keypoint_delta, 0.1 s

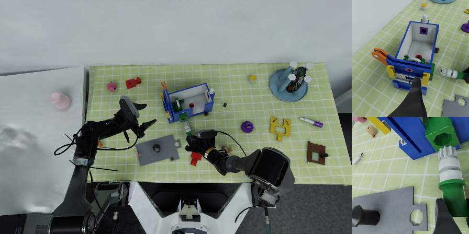R 15 957 232, -55 59 59, 82 52 24, 22. L -145 747 274, 70 54 46, 52 5 -85, 64. Camera 999, -5 94 33, 100 6 0

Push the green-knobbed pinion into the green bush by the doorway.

R497504508513510503494496497 L500500500503500496498500504
